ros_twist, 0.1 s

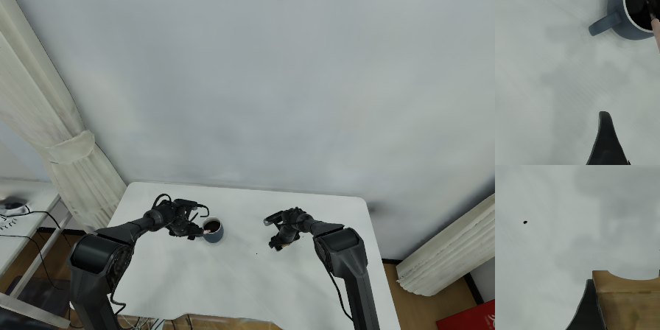R 401 -132 73, 4 5 -100, 56 -83 -2, 60. L 362 227 186, 17 -3 -99, -16 -99 0, 44. Camera -54 -18 1036, 67 4 -74, 6 -100 0

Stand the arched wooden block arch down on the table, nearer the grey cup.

right_twist: {linear: {x: -0.044, y: 0.114, z: -0.002}, angular: {x: -0.04, y: -0.03, z: 0.14}}
right_gripper: {position: 0.044}
left_twist: {linear: {x: -0.089, y: 0.087, z: 0.019}, angular: {x: 0.02, y: 0.00, z: 0.22}}
left_gripper: {position: 0.045}
